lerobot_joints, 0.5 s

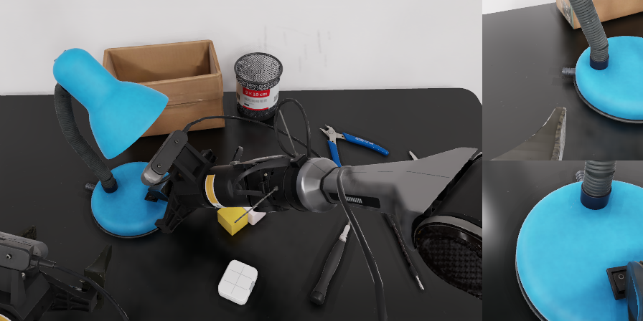R joints 45 130 -85 -65 -20 54, 376 160 40, 34 76 -56, 91 -41 0, 0. L joints -11 75 3 1 -49 7, 254 253 92, 89 -17 -42, -22 -97 -9, 100. Camera 16 34 565, 62 -1 -78, -1 -100 0
{"right_j1.pos": 45.5, "right_j2.pos": 130.2, "right_j3.pos": -84.6, "right_j4.pos": -65.3, "right_j5.pos": -20.2, "right_j6.pos": 53.8, "right_grip.pos": 0, "left_j1.pos": -11.4, "left_j2.pos": 75.1, "left_j3.pos": 3.1, "left_j4.pos": 0.8, "left_j5.pos": -48.9, "left_j6.pos": 7.4, "left_grip.pos": 100}

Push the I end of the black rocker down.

{"right_j1.pos": 44.0, "right_j2.pos": 129.8, "right_j3.pos": -77.6, "right_j4.pos": -60.1, "right_j5.pos": -21.5, "right_j6.pos": 46.5, "right_grip.pos": 0, "left_j1.pos": -11.4, "left_j2.pos": 75.1, "left_j3.pos": 3.1, "left_j4.pos": 0.8, "left_j5.pos": -48.9, "left_j6.pos": 7.4, "left_grip.pos": 100}
